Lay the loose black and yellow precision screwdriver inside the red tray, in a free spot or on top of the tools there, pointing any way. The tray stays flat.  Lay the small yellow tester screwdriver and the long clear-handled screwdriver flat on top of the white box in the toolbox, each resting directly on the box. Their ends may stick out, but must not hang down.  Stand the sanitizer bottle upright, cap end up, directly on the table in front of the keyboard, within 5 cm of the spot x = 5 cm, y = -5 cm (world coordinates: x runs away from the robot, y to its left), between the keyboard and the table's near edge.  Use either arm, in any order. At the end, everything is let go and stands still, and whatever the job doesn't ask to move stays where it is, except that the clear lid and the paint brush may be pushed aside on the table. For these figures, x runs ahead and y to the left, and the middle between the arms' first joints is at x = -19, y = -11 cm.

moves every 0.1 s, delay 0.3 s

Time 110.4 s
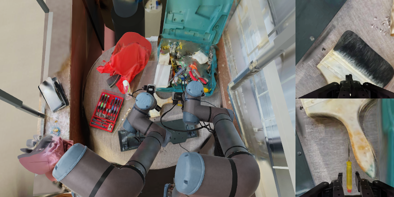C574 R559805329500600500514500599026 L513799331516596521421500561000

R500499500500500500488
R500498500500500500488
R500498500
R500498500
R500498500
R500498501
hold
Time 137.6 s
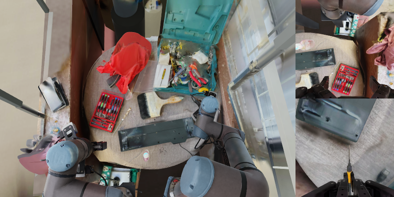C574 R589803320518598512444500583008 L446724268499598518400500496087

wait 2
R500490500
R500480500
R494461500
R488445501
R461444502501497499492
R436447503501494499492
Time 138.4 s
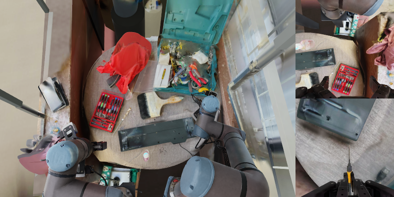C574 R590802320518598512444500583008 L446724268499598518400500496087

R413462503501491499492
R397475504501489500492
R388486504500487500492
R383493504500485500492
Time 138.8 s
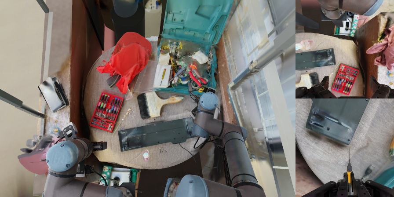C574 R582789321518598512442500582008 L446724268499598518400500496087

R381497504500484500492
R379499504500483500492
R379500503500482500492
R379500503500481500492
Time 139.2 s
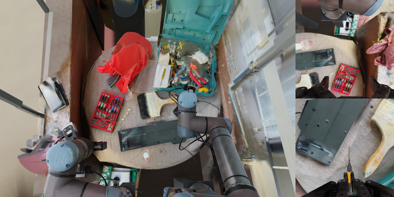C574 R556785323517598515434500575008 L446724268499598518400500496087

R379500503500481499492
R378500503500481499492
R378500503501481499492
R378500503501481500492
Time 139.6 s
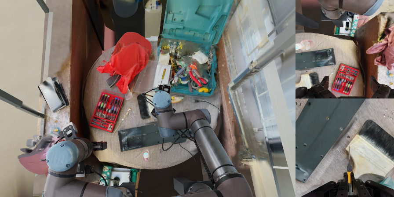C574 R527785324514598517423500564008 L446724268499598518400500496087

R378500503501482500492
R378500503500482500492
R378501503500483500492
R378501503500484500492
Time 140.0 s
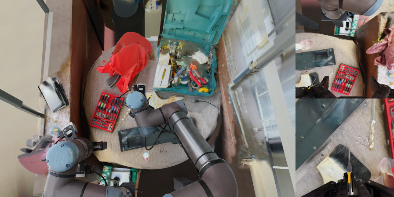C574 R498785326512597519414500551008 L446724268499598518400500496087

R390506503500487500492
R401510502500489500492
R425518501500492500492
R445524501500494500492
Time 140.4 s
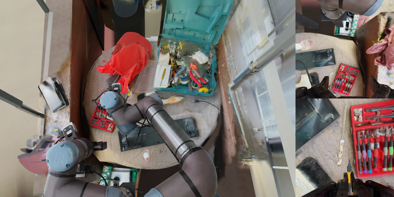C574 R469785328509597521408500539008 L446724268499598518400500496087

R466524500500497500492
R480522500
R489516500
R495510500
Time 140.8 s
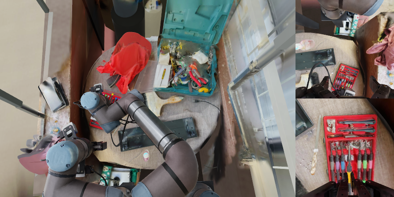C574 R451788328507597521405500532008 L446724268499598518400500496087

R497505500
R498502500
hold
hold
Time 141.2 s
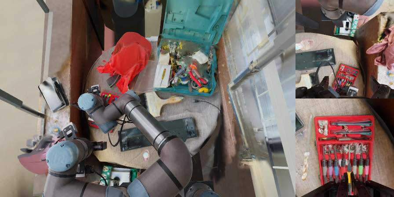C574 R446793328507597521405500531008 L446724268499598518400500496087

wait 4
R501503499
R501505499
R501510499
R502515498500499499492
R502516498
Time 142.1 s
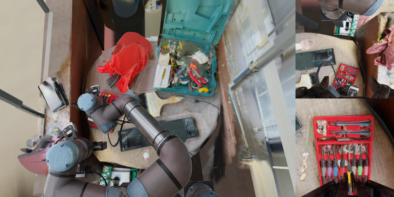C574 R446793329507597522405500531008 L446724268499598518400500496087

R502515498
R501512499
R501510499
R501507499500500500514
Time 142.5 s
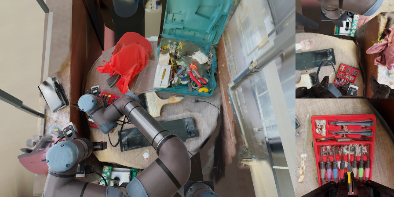C574 R446796328507597522405500530008 L446724268499598518400500496087

R501505499500500500510
R501503499500500500510
R501502499500500500510
R501501499499500500509
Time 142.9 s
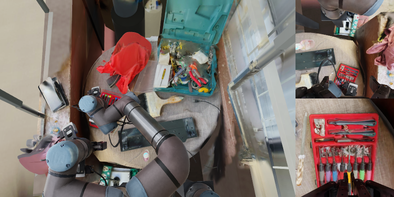C574 R446798328507597522405500530008 L446724268499598518400500496087

hold
hold
hold
hold
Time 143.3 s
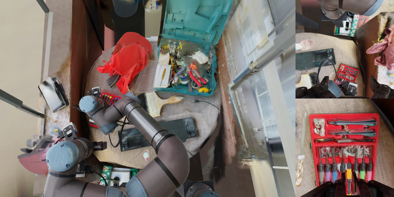C574 R446799328507597522405500530017 L446724268499598518400500496087

hold
hold
hold
hold
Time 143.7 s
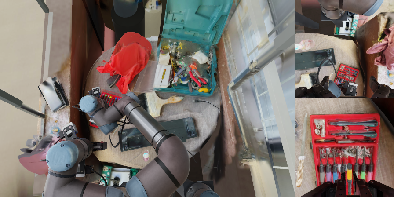C574 R446799328507597521405501530018 L446724268499598518400500496087

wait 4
R500491500
R500482500
R508468495
R515456490499501501500
R536459477494508503500
R556466465488515505500
R564478459485519507507
R566489457483521507507
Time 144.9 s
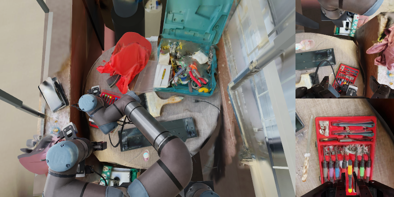C574 R447794328507597521405500530018 L446724268499598518400500496087

R557498462485518507511
R547505468488514505511
R532509478492510504509
R520511486494507502505
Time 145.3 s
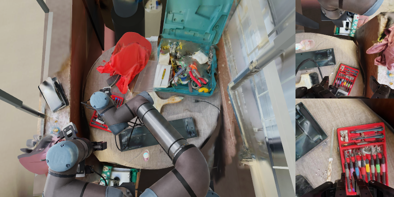C574 R461786319504599510410500543019 L446724268499598518400500496087

R511509492497504501500
R506506496498502501500
R503504497
R502502498
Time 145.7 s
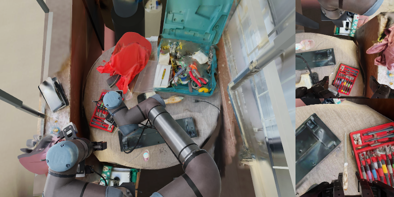C574 R470788313501600501414500551029 L446724268499598518400500496087

hold
hold
hold
hold
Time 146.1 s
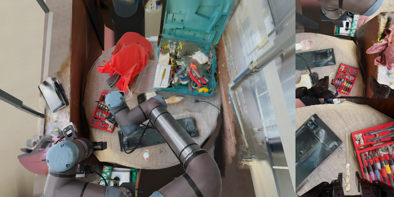C574 R471789312501600500415500553030 L446724268499598518400500496087

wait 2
R500503500
R499507501
R499513501
R499520501
R500528501
R500533501
R500534500
R500533500
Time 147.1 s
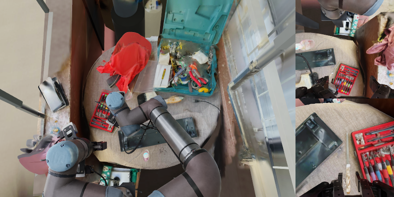C574 R471791312500600500415500553030 L446724268499598518400500496087

R500528500
R500524500
R500518500
R500513500
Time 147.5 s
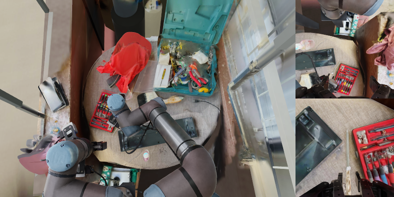C574 R471799312500600500415500553030 L446724268499598518400500496087

R500509500
R500506500
R500504500
R500503500
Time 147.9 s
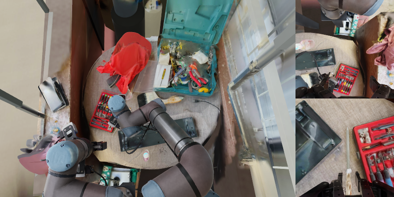C574 R471803312500600500415500553030 L446724268499598518400500496087

hold
hold
hold
hold
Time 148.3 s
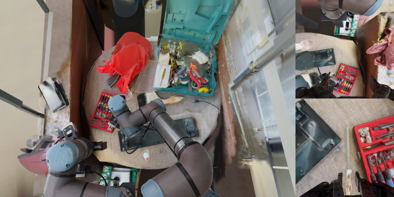C574 R471804312500600500415500553030 L446724268499598518400500496087

hold
hold
R500498500500501500470
R500498500500501500470
R500498500500501500470
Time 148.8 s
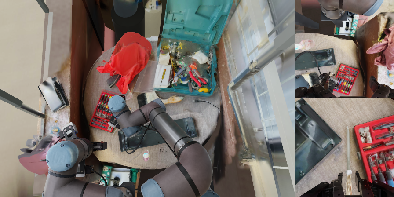C574 R471805312500600500415500553030 L446724268499598518400500496087

R500498500
R500498500500500500478
R500499500500500500490
R500499500500500500490
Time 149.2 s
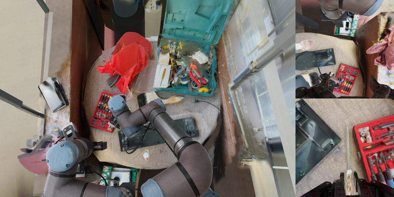C574 R471804312500600500415500553022 L446724268499598518400500496087

R500500500500500500490
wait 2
R500490500
R500480500
R500461500
R500445500
R510429510500498500490
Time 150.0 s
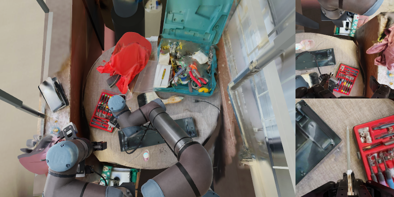C574 R471803312501600500415501553010 L446724268499598518400500496087

R519418519500496500490
R539430538499493501490
R555445553499491501490
R568465566498489501490
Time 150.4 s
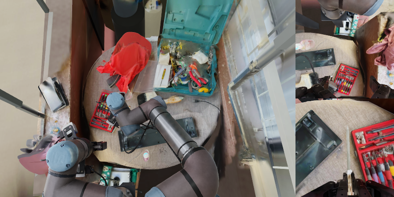C574 R472792313501600500415501553010 L446724268499598518400500496087

R576480574498487501490
R581490578498486501490
R583497580498485501490
R584500581498484501490
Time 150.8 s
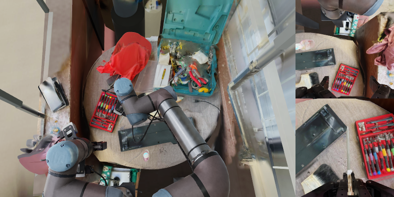C574 R483777324500600499412500547009 L446724268499598518400500496087

R584501581498484501490
R584501582498485501490
R585502582498485501490
R578504575498488501490
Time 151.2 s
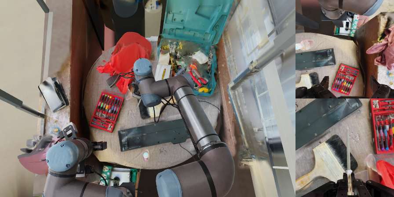C574 R503775343499600498407500536009 L446724268499598518400500496087

R571506567498490501490
R556511553498492500490
R544516541499494500490
R529518527499496500490
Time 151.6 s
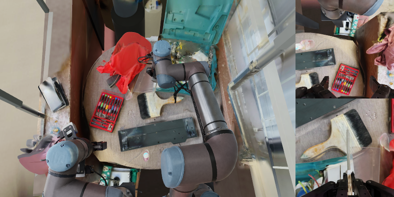C574 R522775363499600496403500524009 L446724268499598518400500496087

R518518517
R510514509
R505510505
R502507502
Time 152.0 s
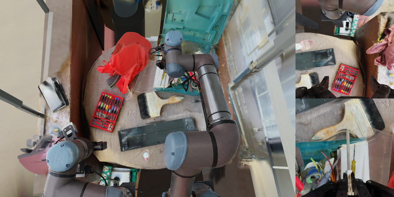C574 R533777373499600495402500519009 L446724268499598518400500496087

R501504501
R501503501
R501502500
R500502500
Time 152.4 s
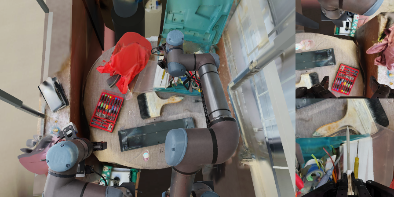C574 R536780375499600495402500518009 L446724268499598518400500496087

hold
hold
hold
hold
